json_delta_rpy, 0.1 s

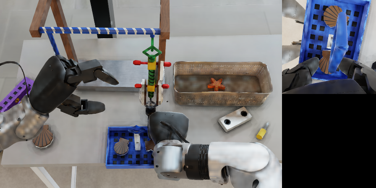R 308 1 18, -6 23 -97, 97 23 0, 31, tips -21 79 124, -19 118 116, -53 60 57. L 305 92 232, 23 -83 -50, 33 -42 84, 52, tips 5 51 129, 5 112 133, 42 40 58. Camera -3 -1 702, 55 5 -83, 6 -100 -2

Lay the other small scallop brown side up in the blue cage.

{"right": {"position": {"x": -0.3, "y": 0.1, "z": -0.4}, "grip": 0.00}, "left": {"grip": 0.62}}
